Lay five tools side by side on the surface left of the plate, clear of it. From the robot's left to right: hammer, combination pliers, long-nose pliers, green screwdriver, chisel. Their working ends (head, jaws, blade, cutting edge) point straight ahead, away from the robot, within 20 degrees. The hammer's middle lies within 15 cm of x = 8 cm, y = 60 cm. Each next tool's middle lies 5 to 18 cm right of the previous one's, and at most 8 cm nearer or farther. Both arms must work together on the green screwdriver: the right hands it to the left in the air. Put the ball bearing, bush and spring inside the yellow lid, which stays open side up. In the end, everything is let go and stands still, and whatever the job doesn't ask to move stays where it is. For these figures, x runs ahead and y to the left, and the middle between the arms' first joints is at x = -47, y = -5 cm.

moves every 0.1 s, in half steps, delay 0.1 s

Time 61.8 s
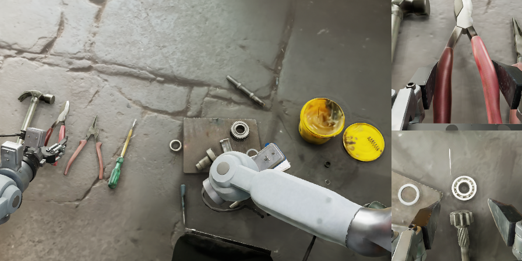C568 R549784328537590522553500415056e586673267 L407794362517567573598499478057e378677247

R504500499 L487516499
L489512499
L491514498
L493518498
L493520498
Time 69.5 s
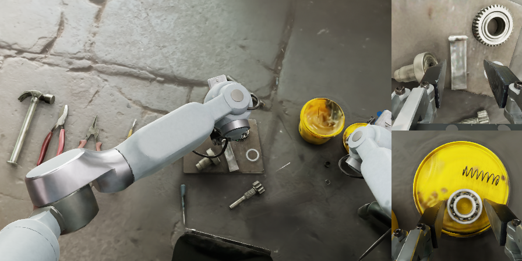C568 R616798355527590533578499437047e596671260 L523786353508599512595489528041e448687291

R477462486 L498544494
R462448482504502499500 L498534492e508494506
R443448481506506498500 L501528496e511490509
R429456476505508496500 L499524502
R422470474505510496496 L499518502
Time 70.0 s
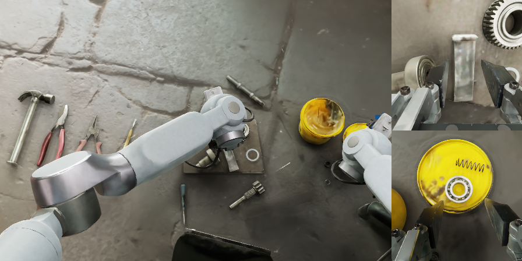C568 R611788349532589533575498433049e604668254 L523796352510599513595487529036e450687290

R421480470507510496500 L500514500
R432486471505508496500e495522483 L501510502
R434492473505510495500e484530488 L502506499
R438498478507514494500
R446502484506508498500 Le497490511
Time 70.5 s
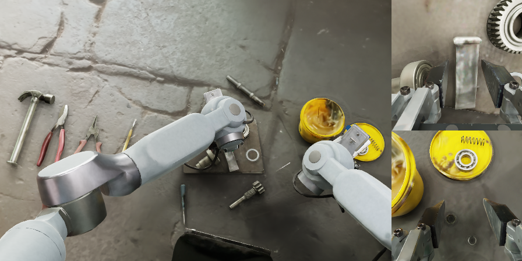C568 R596783342542585533566497425046e603671251 L523798352510599512595487529036e452686291

R461504486505508496495 L502500499500502500464e497488513
R473504487507512494495 L497500503500502500464
R464508489507510494500 L498500501498500501473
R476508490505508495500 L499500498500500500473
R481508493505508495500 L499500498500500500473
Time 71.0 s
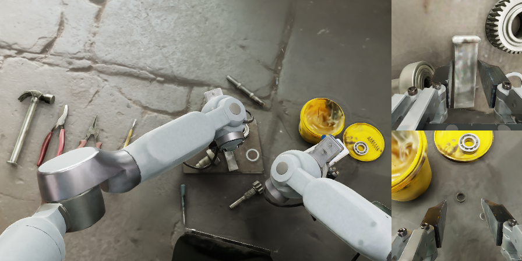C568 R587784339548581534559498420041e598676252 L523798352510599512595487529028e451685292

R488506493505508495500
R486508494505506496500
R490510494505506496495
R493514496503508495495 Le499490511
R495514497503506495500 Le497488513
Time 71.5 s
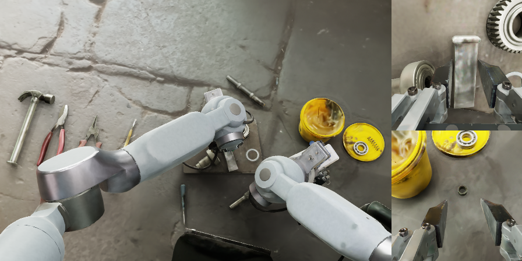C568 R584786338553577534554500416039e593680253 L523798352510599512595487529028e451685292

R498508499
R501504498
hold
hold
hold
